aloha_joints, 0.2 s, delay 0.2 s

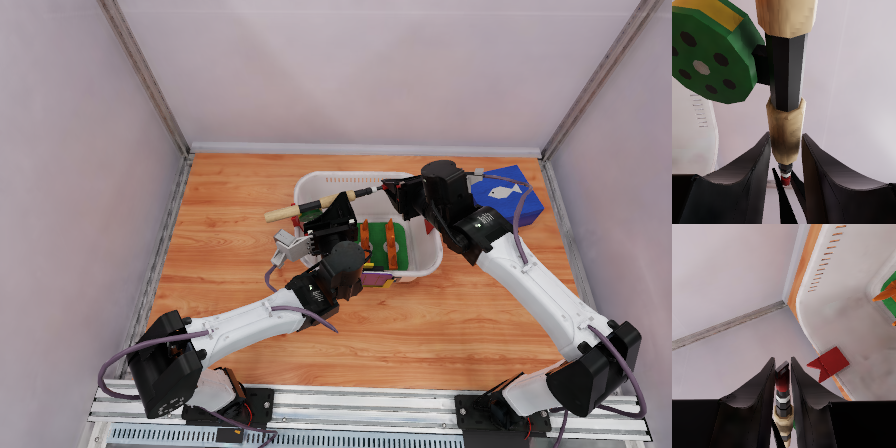R joints 33 89 86 -27 12 97, 400 -42 308, 82 29 -50, -47 -16 -87, 11. L joints -55 84 56 24 -70 -94, 353 61 309, 96 26 -3, 3 1 100, 24. Camera -89 48 970, 51 3 -86, 3 -100 -1
[-0.967, 1.468, 0.980, 0.421, -1.228, -1.638, 0.28, 0.582, 1.550, 1.502, -0.478, 0.212, 1.696, 0.13]

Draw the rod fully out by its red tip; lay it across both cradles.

[-0.939, 1.351, 0.891, 0.396, -1.217, -1.638, 0.00, 0.461, 1.508, 1.463, -0.459, 0.128, 1.636, 0.00]
